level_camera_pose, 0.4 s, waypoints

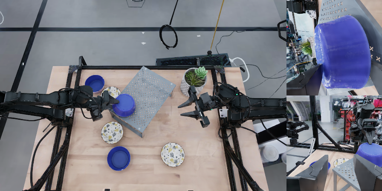R 152 753 276, -97 2 -25, -25 1 97, 31. L -152 851 347, 86 50 12, -50 87 -6, 55. Camera 1033, -1 91 42, 100 1 0
R538688319403502475475501597031 L462713337586550512450587494055

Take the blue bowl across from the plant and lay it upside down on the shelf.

L462713337586550512451587494021
